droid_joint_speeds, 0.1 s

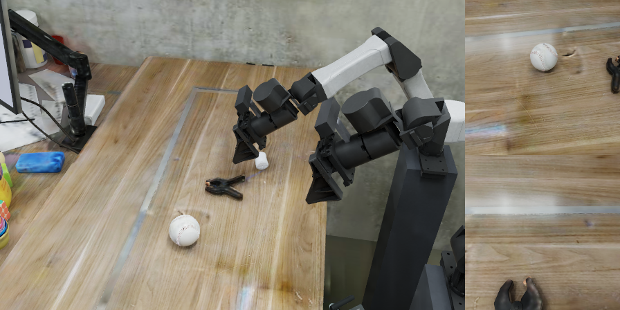R joints 26 126 99 -12 19 16, 541 -35 99, 80 4 -59, 3 -100 -3, 53. L joints 1 72 71 -38 7 6, 346 242 245, 78 -10 -62, -13 -99 0, 74. Camera 388 1026 903, 13 -79 -60, -99 -16 0

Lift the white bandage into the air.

[-0.38, -0.11, 0.03, -0.39, -1.10, -1.18, 0.29, 0.11, 0.09, -0.03, 0.14, 0.70, 0.54, 0.00]
